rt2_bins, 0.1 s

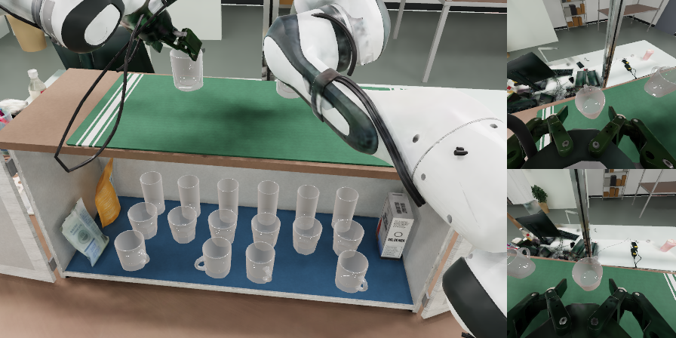R 680 -53 548, 68 10 -73, 13 -99 -2, 88. L 694 212 548, 64 -21 -74, -33 -94 -2, 87. Camera -177 1 903, 79 3 -61, 6 -100 2

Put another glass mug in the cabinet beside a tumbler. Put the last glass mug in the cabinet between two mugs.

0 130 128 126 128 128 128 0 130 127 126 128 128 128 1
